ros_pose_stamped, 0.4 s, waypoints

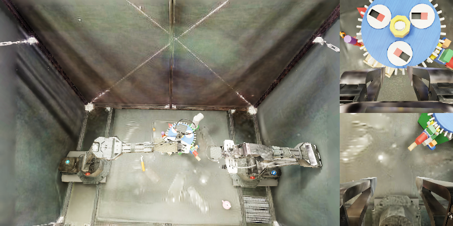R -1 -255 275, 0 29 -96, 100 0 0, 57. L 106 -36 177, 36 -7 -93, -31 -95 -5, 33. Camera -223 0 1250, 44 0 -90, 2 -100 1
right_pose: {position: {x: -0.0012, y: -0.2550, z: 0.2749}, orientation: {x: -0.699, y: -0.700, z: -0.105, w: 0.103}}
right_gripper: {position: 0.0572}
left_pose: {position: {x: 0.1057, y: -0.0360, z: 0.1772}, orientation: {x: 0.969, y: -0.159, z: 0.187, w: 0.005}}
left_gripper: {position: 0.0327}

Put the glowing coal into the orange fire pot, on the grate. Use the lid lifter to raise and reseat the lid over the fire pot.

right_pose: {position: {x: 0.0345, y: -0.2028, z: 0.2717}, orientation: {x: -0.745, y: -0.656, z: -0.090, w: 0.082}}
right_gripper: {position: 0.0380}
left_pose: {position: {x: 0.0718, y: 0.0118, z: 0.1451}, orientation: {x: 0.886, y: -0.425, z: 0.168, w: -0.084}}
left_gripper: {position: 0.0330}
